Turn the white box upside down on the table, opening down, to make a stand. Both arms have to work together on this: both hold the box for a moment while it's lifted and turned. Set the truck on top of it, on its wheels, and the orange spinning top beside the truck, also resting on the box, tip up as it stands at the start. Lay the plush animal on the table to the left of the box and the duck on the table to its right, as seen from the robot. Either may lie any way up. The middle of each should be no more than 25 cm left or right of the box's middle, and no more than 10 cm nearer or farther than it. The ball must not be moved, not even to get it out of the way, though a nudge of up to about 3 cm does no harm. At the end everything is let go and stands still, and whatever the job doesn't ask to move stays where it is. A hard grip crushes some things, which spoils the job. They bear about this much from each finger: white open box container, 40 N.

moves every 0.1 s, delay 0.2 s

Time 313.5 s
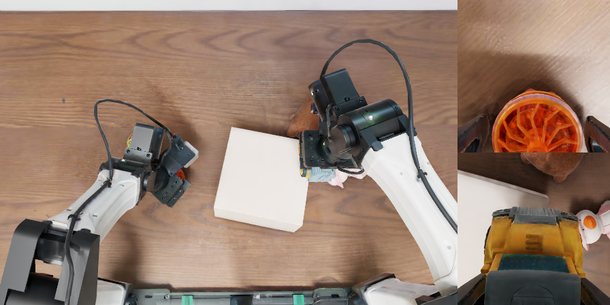C570 R543680311495598517600504503057 L469720311523594523573499432060

R471512495500512496490 L499502498499500501460
R481517499500510495490 L499502498499500501460
R490519503501509495490 L499502498
R499519506501508495490 L499499498
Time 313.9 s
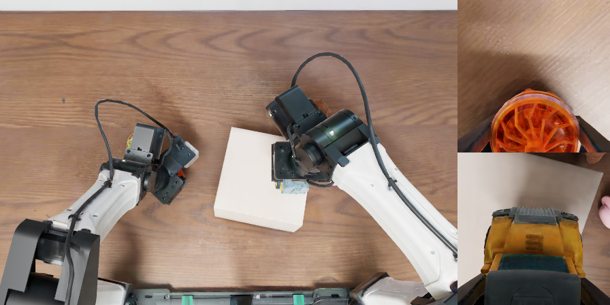C570 R531681306496599515600504500057 L469720311523594524573499432051

R505521504500506495490 L499495498
R508523502499504494490 L500485498
R510525500498503493490 L500476499
R510523500498503493490 L501464504
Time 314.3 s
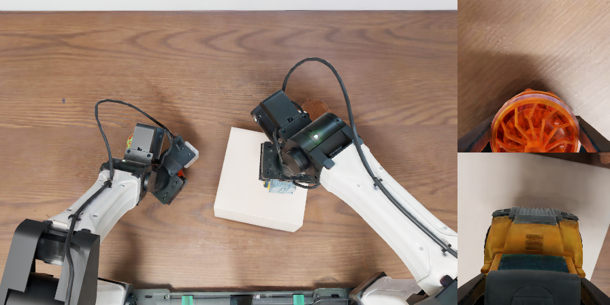C570 R527683307495598517600506495057 L469720310523595523573499432051

R510521500498503493490 L503454513506500499490
R510520499498503493490 L505459519509500498490
R510519499498503493490 L504470518508500497490
R510518500498502493490 L503482512505500498490
